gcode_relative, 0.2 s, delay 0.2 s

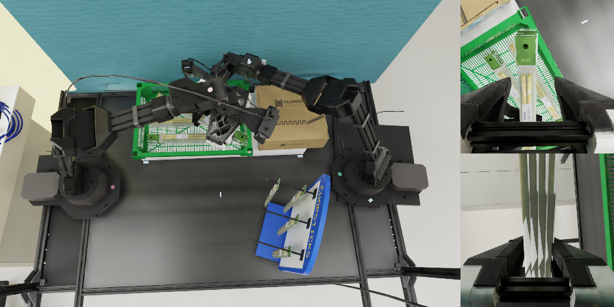R 128 83 232, -85 52 -13, 11 -8 -99, 21. L 72 -16 281, 0 -10 -99, -88 48 -5, 47. Camera -251 1 1032, 33 -1 -95, -4 -100 0

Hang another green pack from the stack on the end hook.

T1 G91 G1 X0.0 Y0.0 Z0.0 A0.0 B0.0 C0.0 S18.1
T2 G91 G1 X0.5 Y0.3 Z-6.7 A0.3 B0.2 C0.0 S48.5
